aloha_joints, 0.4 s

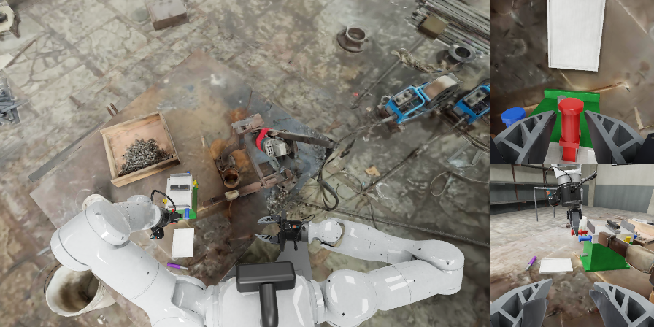R joints -17 -11 -31 -130 48 -20 15, 232 -20 200, 16 96 -25, 99 -16 0, 42. L joints 123 62 -66 -119 35 -13 14, 302 330 132, 12 -17 -98, 0 99 -17, 27. Camera 51 39 1213, 41 -2 -91, -5 -100 -1
[2.146, 1.091, -1.160, -2.078, 0.615, -0.220, 0.240, 0.35, -0.293, -0.185, -0.546, -2.276, 0.830, -0.355, 0.261, 0.54]

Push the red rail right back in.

[2.097, 1.093, -1.107, -2.165, 0.637, -0.168, 0.222, 0.36, -0.293, -0.185, -0.546, -2.276, 0.830, -0.355, 0.261, 0.53]
